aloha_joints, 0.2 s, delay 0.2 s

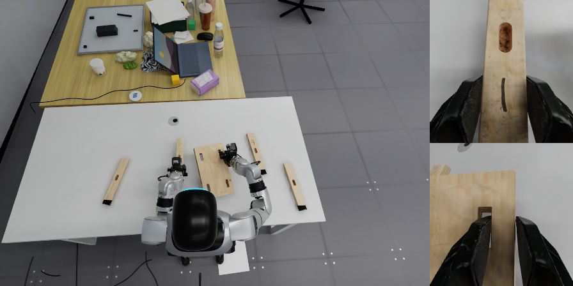R joints -24 -32 7 -6 68 60 -15, 365 -103 94, 69 41 -59, 28 -91 -30, 21. L joints -14 1 -4 -22 -39 76 44, 321 103 51, 70 1 -71, 1 -100 0, 35. Camera -103 -40 1097, 46 -2 -89, -4 -100 1
[-0.237, 0.024, -0.078, -0.379, -0.674, 1.333, 0.768, 0.43, -0.412, -0.564, 0.120, -0.101, 1.184, 1.051, -0.260, 0.26]

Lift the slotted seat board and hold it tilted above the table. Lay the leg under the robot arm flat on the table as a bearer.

[-0.256, -0.006, -0.171, -0.299, -0.697, 1.233, 0.843, 0.00, -0.422, -0.596, 0.092, -0.105, 1.172, 0.996, -0.153, 0.00]
